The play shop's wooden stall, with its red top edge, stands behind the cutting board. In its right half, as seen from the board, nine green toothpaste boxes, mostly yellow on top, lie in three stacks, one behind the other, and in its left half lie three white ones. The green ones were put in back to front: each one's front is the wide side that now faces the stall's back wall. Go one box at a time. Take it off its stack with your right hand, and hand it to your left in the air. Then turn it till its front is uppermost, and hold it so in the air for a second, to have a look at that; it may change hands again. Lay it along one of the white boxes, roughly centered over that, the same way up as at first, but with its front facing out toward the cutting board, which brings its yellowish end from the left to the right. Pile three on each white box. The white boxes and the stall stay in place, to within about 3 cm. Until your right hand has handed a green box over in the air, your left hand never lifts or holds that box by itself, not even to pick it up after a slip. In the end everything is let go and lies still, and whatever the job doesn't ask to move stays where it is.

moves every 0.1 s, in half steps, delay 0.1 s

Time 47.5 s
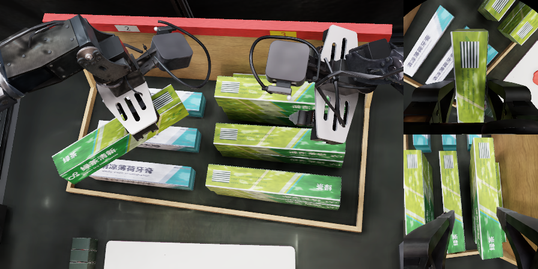C569 R499666315450584520517488598053 L439668313500600497456503590033

R517524529515500469500 L502554590546574504490
R509512522511500479500 L502552576530564499490
R505506516509500486500 L499544566516556495490
R498496510508500494500 L500532548510540494490
R494492506506498498500 L502524534508528494490
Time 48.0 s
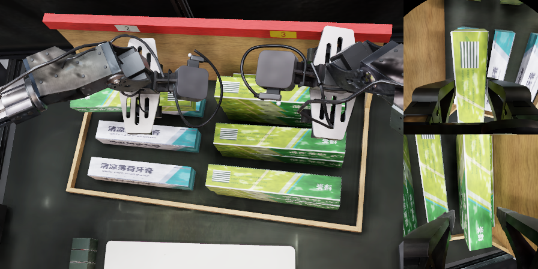C569 R504672319467591525515479596053 L438683328500598520508480598033

R490490504 L507518518506516494490
R490488504 L507516512506508496490
R490488504 L507518512506502496490
R490488504 L507522514
R494492504 L507522516506500496490
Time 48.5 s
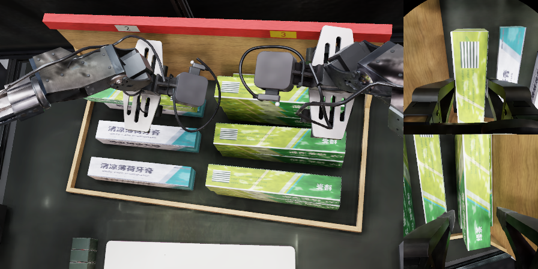C569 R504672319468591526514477596053 L438690331503598520518480596033

R496494502 L507520516506500496490
R498496502 L507518514
R498496502 L507512514506500496490
L507504514506500496490
L505500512
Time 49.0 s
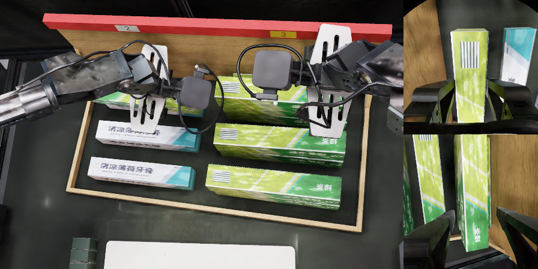C569 R503671320467591527514476596053 L439696332504598520518479596033

L505496512504498498520
L504496510504498498520
L504492510504498498514
L508486510506500496500
L510484510506500494500
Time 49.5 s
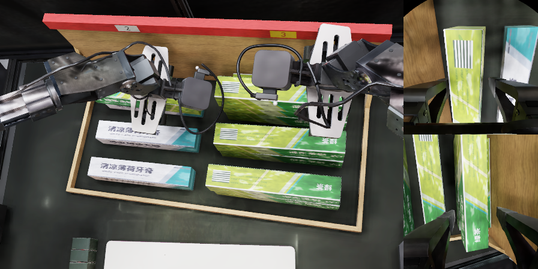C569 R503671320467591527514476596053 L438698333502598520518480596052

L508486508504500496500
L508486504
L506488504
L504490502
L502492502
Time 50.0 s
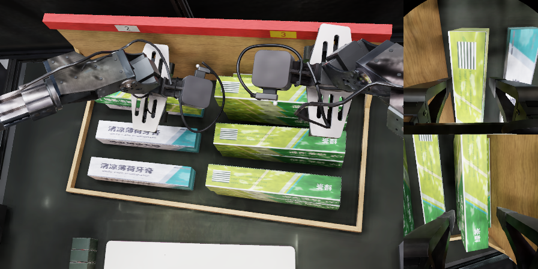C569 R503671320467591527514476596053 L439697334504598521518478596052

L504494500
L504494500
L502494498
L500496500
L500496500
L500496500
L500496500
L500496500
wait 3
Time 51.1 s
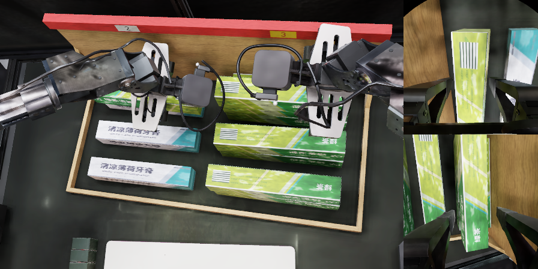C569 R503671320467591527514476596053 L439697334504598522518478596052

hold
R500506500 L500492496
R500510502 L500482496
R502522504 L500464490
R504538504 L499448488
R506550506 L501430478500492498500
R510556508 L502424468500486498500
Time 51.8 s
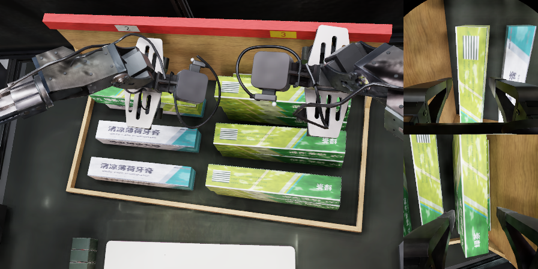C569 R502673321466590528514475596053 L438690333503598522516478596052

R510554508 L502424452494470500500
R510552508 L501426442490456500500
R510542506 L499426428486438499500
R510534502 L498422416482424497500
R510524500 L497414406480410495500
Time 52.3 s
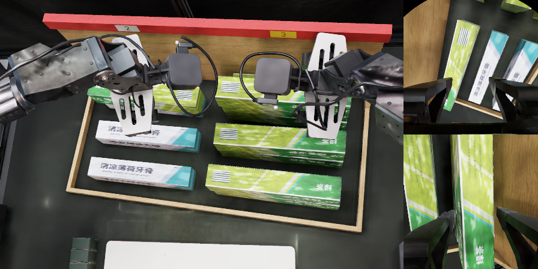C569 R502682323466590528514475596053 L437673321498599516481484597052

R508516498 L497412402480402493500
R510514498 L499410404486394491500
R510512498 L500412408487390489500
R510512498 L498416418490386490500
R510512498 L499424428488386493500
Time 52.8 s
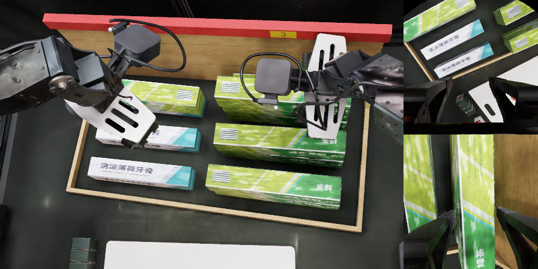C569 R502683323466590528514475596053 L437653301500600502412499548052

R508510496 L499440448484392495500
R504504498 L500450464480396495500
R502502498498500500472 L499468482478406495500
R502502500500502500472 L500480494476414495500
R502502500500502500482 L500494502476430497500
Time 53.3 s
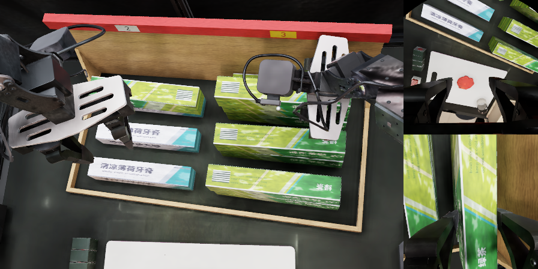C569 R503684323467590527515476596040 L437640291510599492407506465052

R500500500500500500488 L500510506476442501500
R500500500500500500489 L498518502480462503500
R500500500500500500489 L498520502486476505500
L498520502492488504500
L498520502496496506500
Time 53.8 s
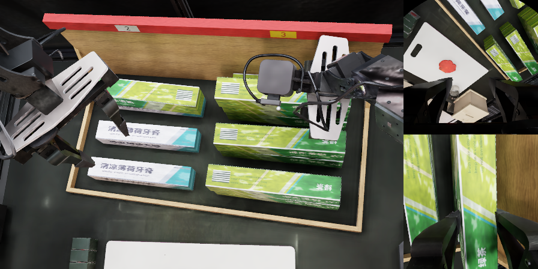C569 R503684323467590527515476596036 L437638291518597484425503434052

L498520502496500506500
L496520502496500506500
L498520502498500506500
L498518502
L500514502
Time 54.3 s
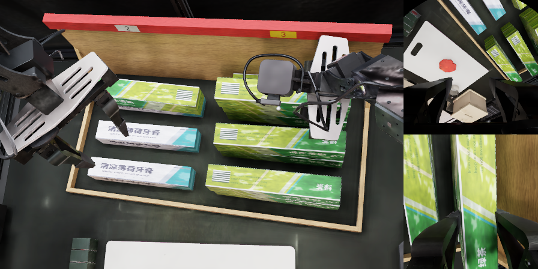C569 R503684323467590527515476596036 L437638291518597483426502433052

L500512502
L502510502
L502510502
L502508500
hold
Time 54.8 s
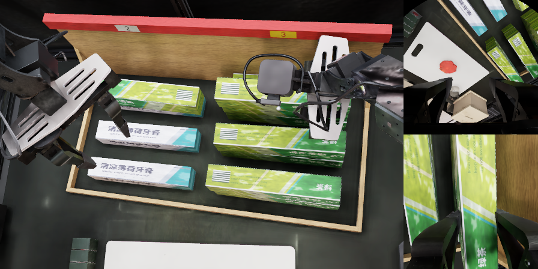C569 R503684323467590527515476596036 L437639291516597483426501433052

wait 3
R500484496
R498470492
R487432477500502500490
R472398465502506502490
R443372445504512506490
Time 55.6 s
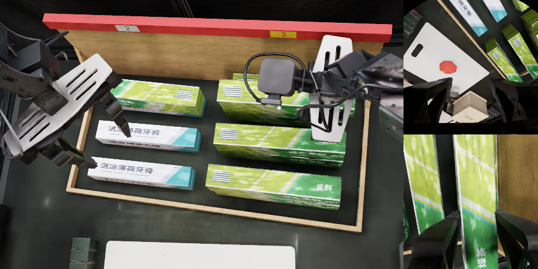C569 R504679320469592526517479596035 L437640292516597483426500433052

R424362430504518508490
R404374421502524508490
R392390415502528508490
R382426414502534508490
R376454414500538508490
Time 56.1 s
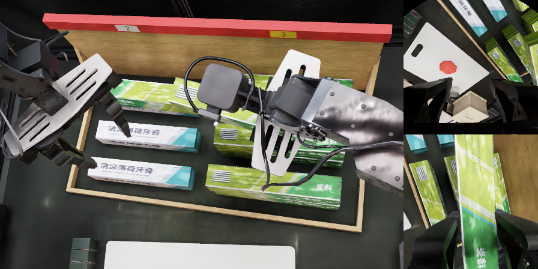C569 R487656303472591530539482590034 L437640292516597483426500433052

R376472418500538508490
R376474420502536508490
R386478425502534508490
R397478431502532510490
R417478446502526510490
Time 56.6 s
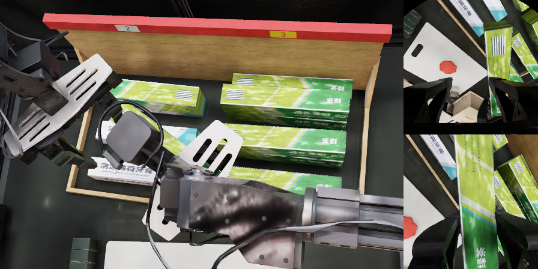C569 R461654285480591536565485574034 L437640292516597483426500433052

R434476457502520508490
R457476474502510506490
R475476487502504506490
R488476497502502506490
R492476498504502506490
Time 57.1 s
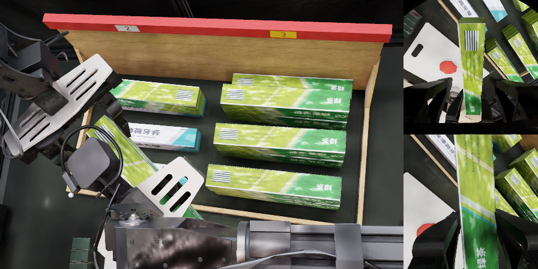C569 R452654277484591537573486566034 L437640292516597483426500433052

R492478498504500506490
R492478498504500506490
R492478496502498508490
R496482496
R498486500
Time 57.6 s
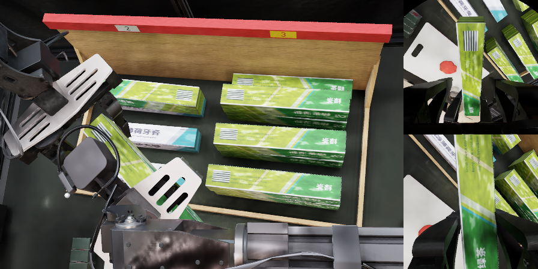C569 R451653277483591538574486566034 L437640292516597483426500433052

R500488500
R500488500
R500492500
R500496500
hold
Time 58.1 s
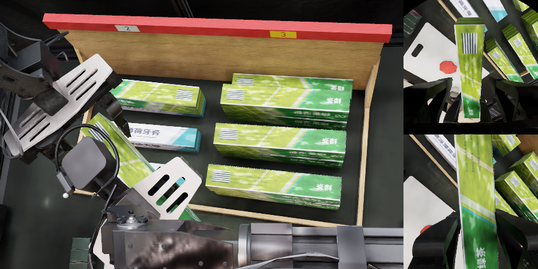C569 R451651277481590538574487566034 L437640292516597483426500433052

hold
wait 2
L500506500
L500512500500498500500
L498528500
L498538498
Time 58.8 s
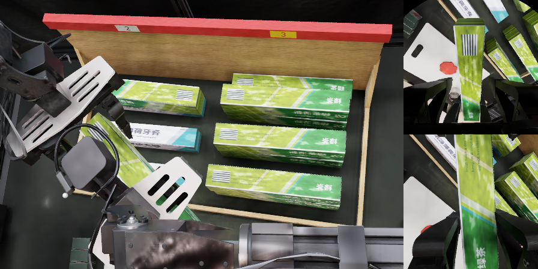C569 R450651277481590538574488566034 L437642291515597482426499433052

L498538498
L496534500
L496522500
L496510498
L496496500
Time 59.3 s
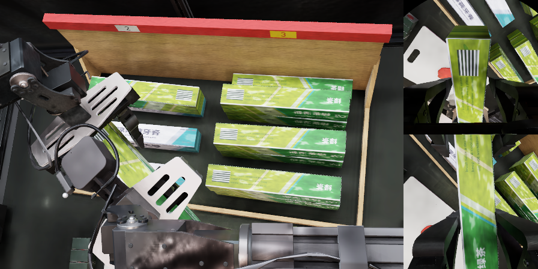C569 R450651277481590538574488566034 L437653291514597482426498432052

L498488502
L498484500
L496482502
L496482502
L498482500
L498488500500498496471
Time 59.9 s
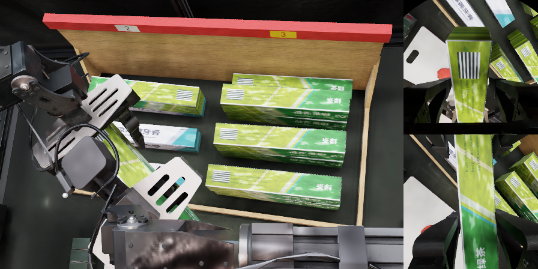C569 R450651277481590538574488566034 L437654291515597482426499432052

L498492502500498498471
L498496500500498500483
L500496500500498500490
L500496500500500498491
L500496500500498500491
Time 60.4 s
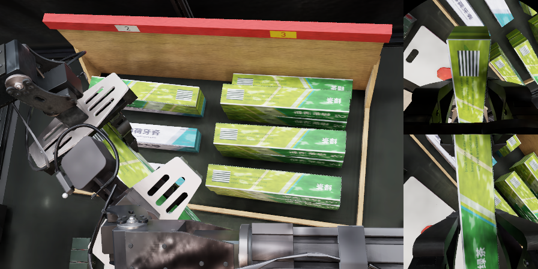C569 R450651277480590538574488566034 L437653291516597483427500432033

L500498500500498500491
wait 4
R500500500500502498520
R500500502500500498520
R498502500500500500514
R496500500
R496500500
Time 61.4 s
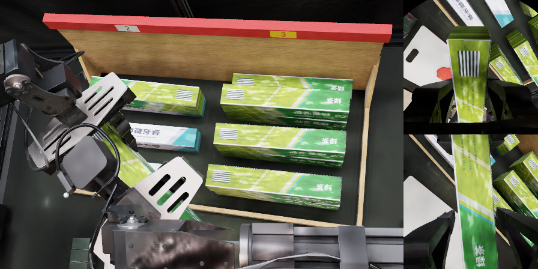C569 R451651277481590539574487566052 L437653291516597483427499431033

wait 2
R498488498
R500478496
R510462494
R516448491
R528452501502492502500 L500500500500506500490
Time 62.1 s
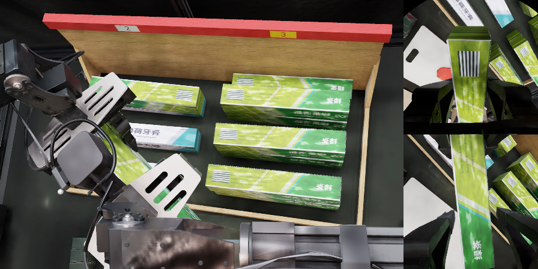C569 R451647277481590539575487565052 L437653291516597483427499431033

R539460512502488506500 L500500498500512500490
R551484530503484512500 L500498500500526498490
R560510545503480514500 L504496500502534498490
R569526559503476516500 L508496502508546490490
R573532563505474518500 L514498503511552481490
